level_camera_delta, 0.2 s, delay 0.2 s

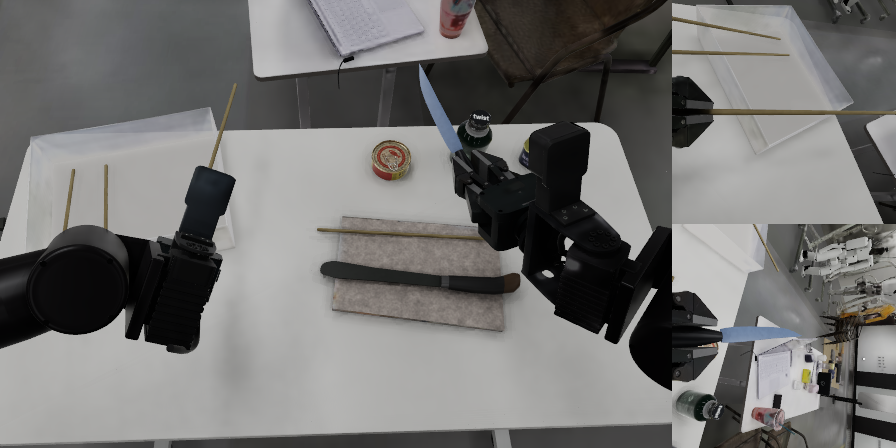R 167 543 370, -35 39 85, 93 0 38, 20. L -204 659 307, -26 78 56, 91 40 -13, 6. Camera 873, 0 88 47, 100 0 0

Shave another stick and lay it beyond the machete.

R500500500500500500480 L531478510509527523494
